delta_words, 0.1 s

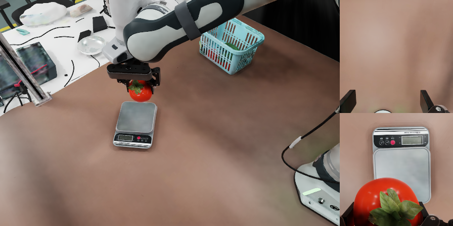R -105 571 514, 0 100 -3, -99 1 12, 80. L -646 270 -102, 8 100 -4, 61 -2 80, 88. Camera 739, 0 81 59, 100 1 0

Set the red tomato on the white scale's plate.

R left 20 down 35 near 5 tipaway 2 ccw 1 close 41
